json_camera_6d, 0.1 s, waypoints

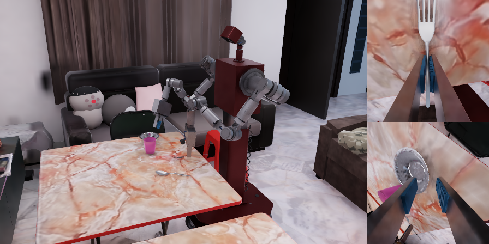R -171 26 2116, -26 96 -5, 51 18 84, 32. L 31 183 1833, -5 95 32, -9 -33 94, 5. Camera 834, 0 -94 -34
{"right": {"position": [-0.171, 0.026, 2.116], "rotation": [-0.820, -0.195, 0.538, 0.510, 0.178, 0.841], "gripper": 0.032}, "left": {"position": [0.031, 0.183, 1.833], "rotation": [-0.995, -0.016, -0.099, -0.088, -0.325, 0.942], "gripper": 0.005}}

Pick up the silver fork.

{"right": {"position": [-0.169, 0.029, 2.117], "rotation": [-0.817, -0.193, 0.543, 0.519, 0.164, 0.839], "gripper": 0.032}, "left": {"position": [0.014, 0.184, 1.823], "rotation": [-0.944, 0.061, -0.324, -0.327, -0.290, 0.899], "gripper": 0.000}}
